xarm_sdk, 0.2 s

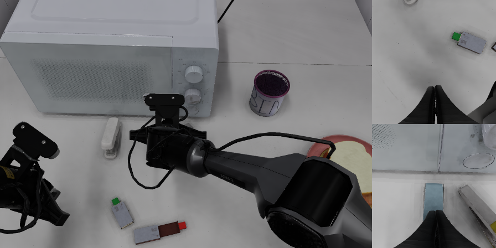R 419 33 65, 64 -1 -77, -1 -100 0, 0. L 222 235 156, 29 -19 -94, -56 -83 0, 0. Camera 5 6 708, 56 -1 -83, 1 -100 2
right.set_servo_cartesian([419.0, 33.3, 64.7, 179.7, -39.5, -0.1])
right.set_gripper_position(0)
left.set_servo_cartesian([221.8, 234.9, 155.7, -179.7, -20.0, -34.0])
left.set_gripper_position(0)

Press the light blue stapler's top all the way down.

right.set_servo_cartesian([420.8, 34.1, 46.4, 180.8, -39.5, -0.8])
left.set_servo_cartesian([221.8, 234.9, 156.0, -179.8, -20.0, -33.8])
